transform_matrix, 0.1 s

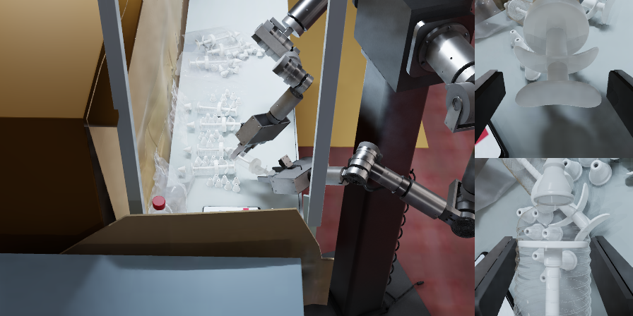R 471 -6 90, 57 -13 -81, -75 -47 -46, 38. L 415 95 86, 52 -70 -49, -84 -51 -17, 58. Camera 938 1455 1548, -22 -69 -69, -95 30 0
right matrix: 0.325 -0.754 0.570 0.471 -0.873 -0.471 -0.126 -0.006 0.364 -0.457 -0.812 0.090; gripper: 0.038
left matrix: 0.134 -0.844 0.519 0.415 -0.499 -0.510 -0.700 0.095 0.856 -0.165 -0.490 0.086; gripper: 0.058

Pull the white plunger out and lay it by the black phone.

right matrix: 0.326 -0.754 0.570 0.470 -0.873 -0.472 -0.125 -0.004 0.364 -0.457 -0.812 0.091; gripper: 0.000
left matrix: 0.133 -0.844 0.520 0.416 -0.500 -0.510 -0.700 0.093 0.856 -0.167 -0.490 0.085; gripper: 0.015
